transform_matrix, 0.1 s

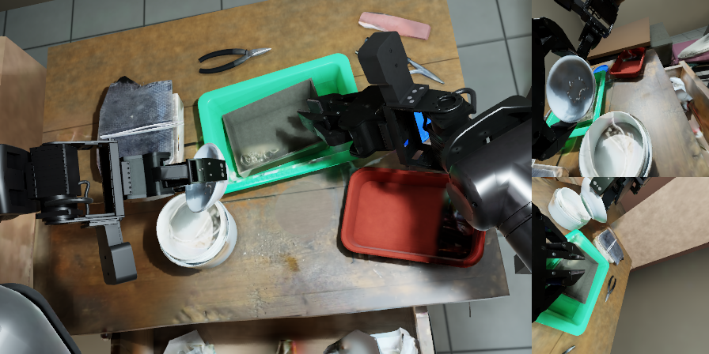R 458 -137 129, 45 80 -40, 74 -58 -33, 17. L 381 12 142, 18 -69 -70, 17 73 -67, 100. Camera 119 -219 848, 33 20 -92, -7 -97 -23
right matrix: 0.500 0.742 0.445 0.458 0.152 -0.582 0.799 -0.137 0.852 -0.332 -0.404 0.129; gripper: 0.017
left matrix: -0.969 0.172 0.177 0.381 0.003 0.726 -0.687 0.012 -0.246 -0.666 -0.704 0.142; gripper: 0.100

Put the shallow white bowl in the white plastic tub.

right matrix: 0.646 0.591 0.483 0.468 0.140 -0.714 0.686 -0.144 0.751 -0.375 -0.544 0.116; gripper: 0.016
left matrix: -0.954 0.229 0.195 0.366 0.098 0.849 -0.520 0.030 -0.284 -0.477 -0.832 0.131; gripper: 0.059
